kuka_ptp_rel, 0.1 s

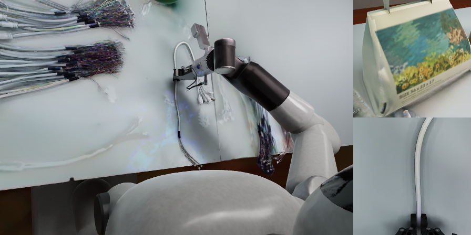R joints 58 52 -79 -94 141 39 -68, 402 -227 12, 7 0 -100, -5 -100 -1, 6. L joints -15 31 -3 -95 -14 53 -28, 563 333 158, 79 -21 -58, -27 -96 -2, 69. Camera 149 200 701, 13 -51 -85, -7 -86 51

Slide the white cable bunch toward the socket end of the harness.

R: PTP_REL {A1 0.66, A2 -0.25, A3 -0.41, A4 0.44, A5 -1.48, A6 4.26, A7 1.23}
R: GRIP(0.0)
L: PTP_REL {A1 -1.57, A2 3.09, A3 2.20, A4 0.54, A5 -0.63, A6 0.96, A7 -4.09}
